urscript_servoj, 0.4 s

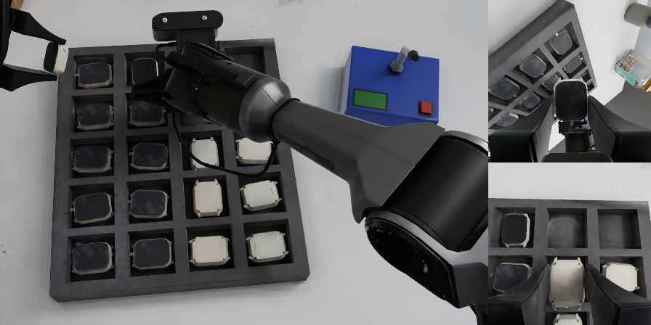R joints 31 125 -92 -29 44 60, 394 27 75, 50 5 -87, 9 -100 0, 37. L joints 14 100 -68 -49 57 -30, 386 207 158, 31 -59 -74, 80 -26 55, 37. Camera -10 0 724, 41 -5 -91, -1 -100 5
servoj([0.5490, 2.1733, -1.6120, -0.5106, 0.7726, 1.0511]) # right
rq_move(159) # right
servoj([0.2517, 1.7537, -1.1783, -0.8489, 0.9869, -0.5297]) # left
rq_move(160) # left

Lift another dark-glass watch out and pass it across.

servoj([0.5574, 2.2187, -1.5834, -0.5551, 0.7096, 1.1176]) # right
rq_move(188) # right
rq_move(187) # left
